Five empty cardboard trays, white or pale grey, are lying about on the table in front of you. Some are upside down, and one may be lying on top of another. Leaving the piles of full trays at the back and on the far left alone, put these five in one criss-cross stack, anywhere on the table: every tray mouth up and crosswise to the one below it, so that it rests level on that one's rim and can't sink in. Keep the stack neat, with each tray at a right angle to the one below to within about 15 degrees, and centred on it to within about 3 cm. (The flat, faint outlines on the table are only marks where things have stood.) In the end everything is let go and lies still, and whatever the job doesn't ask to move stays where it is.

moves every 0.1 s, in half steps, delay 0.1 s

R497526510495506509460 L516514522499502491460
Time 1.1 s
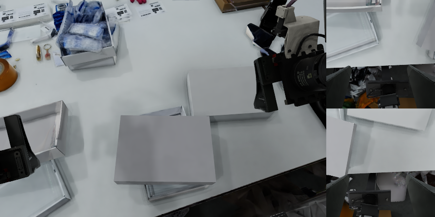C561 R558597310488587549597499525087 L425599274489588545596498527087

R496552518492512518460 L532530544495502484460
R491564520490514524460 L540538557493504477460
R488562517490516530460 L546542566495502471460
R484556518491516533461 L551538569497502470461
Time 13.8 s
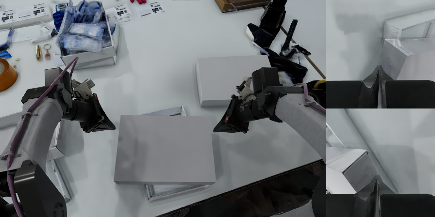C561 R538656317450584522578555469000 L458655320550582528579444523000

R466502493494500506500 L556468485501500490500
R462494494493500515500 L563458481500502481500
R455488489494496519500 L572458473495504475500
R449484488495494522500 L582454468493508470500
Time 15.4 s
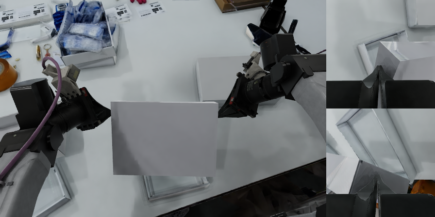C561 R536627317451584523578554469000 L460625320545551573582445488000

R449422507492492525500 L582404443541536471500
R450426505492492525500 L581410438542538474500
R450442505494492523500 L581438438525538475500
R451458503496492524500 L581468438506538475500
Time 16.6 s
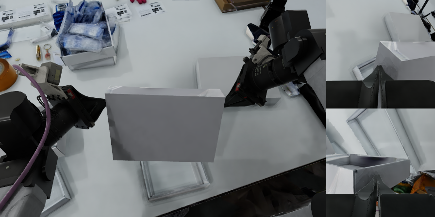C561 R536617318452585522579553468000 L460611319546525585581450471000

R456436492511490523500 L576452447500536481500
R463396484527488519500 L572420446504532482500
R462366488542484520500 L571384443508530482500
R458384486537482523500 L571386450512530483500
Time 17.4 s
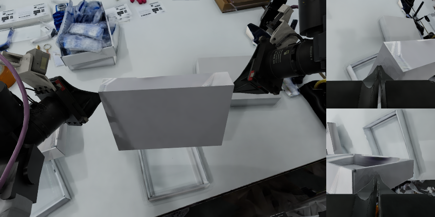C561 R537597319452577543580558486000 L461597315545526585581447474000

R455368483551470523500 L568358447511518487500
R453390483547468524500 L567380455506518487500
R452414486541468524500 L565402462504518487500
R450470486534466524500 L564462464506518487500
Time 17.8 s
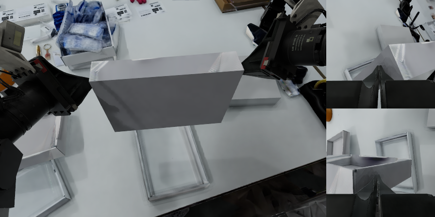C561 R536582321449562559580559507000 L461580313540524588582448477000

R449520483530464523500 L564520464509518486500
R450542473518466521500 L564548460504520487500
R450552473518466521500 L566564454510520489500
R449556475527464521500 L565564456526522492500
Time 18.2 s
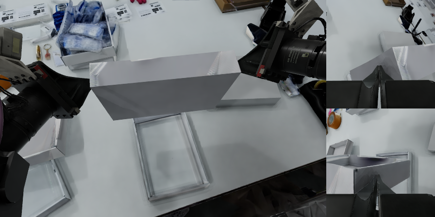C561 R535586325444546569578558524000 L460583313536518592584451477000

R452544467517466518500 L566552452520524492500
R451550465517464518500 L566564454517524493500
R449550475525462519500 L566566459525522495500
R452546467517464518500 L567564457518524495500
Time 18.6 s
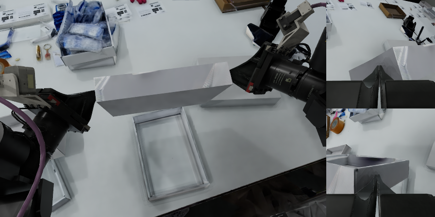C561 R534595327440531574575554539000 L460592312532501595586459471000

R453542464506464515500 L565566462506524494500
R451526463506464515500 L563554468504526495500
R453516464508466515500 L564550471504528495500
R454514462504466514500 L563550474501528496500
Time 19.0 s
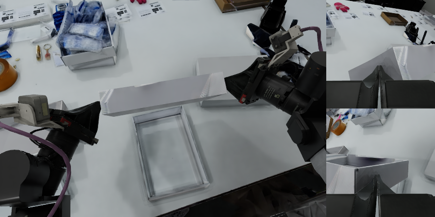C561 R533604328437522574573550547000 L460599311529491595588463470000

R456512462502468513500 L565552475497528495500
R456508462500468513500 L565548475495530496500
R456506462498470512500 L567540476497530497500
R456504462498470512500 L568536474497530497500
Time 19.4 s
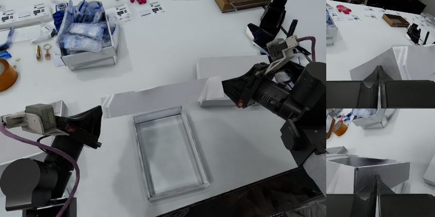C561 R533607329435517574571548551000 L460605311527489596588464470000

R455504464498470512500 L568536474497530497500
R455506464498468512500 L568534474499532497500
R457504463496468511500 L568530474499532497500
R457504463492470510500 L568526472495532496500
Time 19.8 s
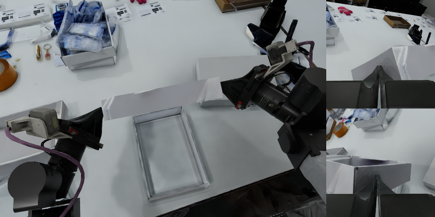C561 R533607329435513575571547553000 L459607311526487596589465471000

R457504463491470510500 L569520470494532498500
R457502465493470508500 L568514472497532497500
R457502465493470508500 L568512472497532497500
R457502465493470508500 L571514471497534497500
R459502465493472508500 L571512471497534497500
R459502465493472508500 L571514471497534497500
R457502465491472508500 L571512471497534497500
R457502465491472508500 L571512471497534497500
R459500465493472508500 L571512471497534497500
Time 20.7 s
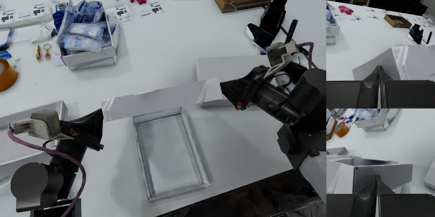C561 R533608328434513574570547554000 L459609311526487596589465471000

R459530472491472510500 L565530469495530496500
R460560481487472508500 L562550466494528498500
R460562481482472509500 L561552467492528498500
R466556457485472508500 L565540450499528497500
R472538432495474509500 L567520431509528499500
